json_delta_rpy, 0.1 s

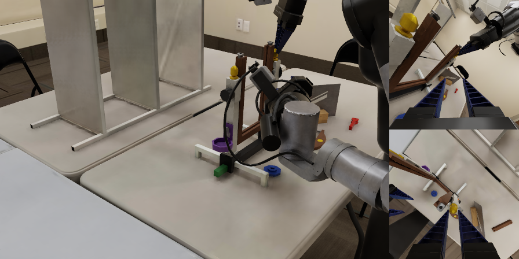R 378 -111 304, 21 22 -95, 70 -72 -1, 24. L 280 6 257, 60 -80 4, -57 -40 71, 45. Camera -206 912 640, 58 -68 -45, -76 -65 0

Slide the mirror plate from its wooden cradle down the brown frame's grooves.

{"right": {"position": {"x": -2.1, "y": -1.7, "z": 8.3}}}
